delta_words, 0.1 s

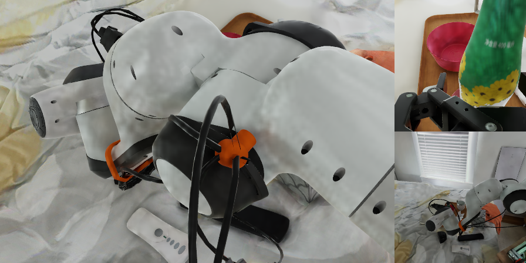R -165 790 735, 62 51 59, 67 4 -74, 88. Camera 862, -15 79 60, 98 18 0

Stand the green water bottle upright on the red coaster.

R right 5 up 3 near 1 tipaway 0 open 1
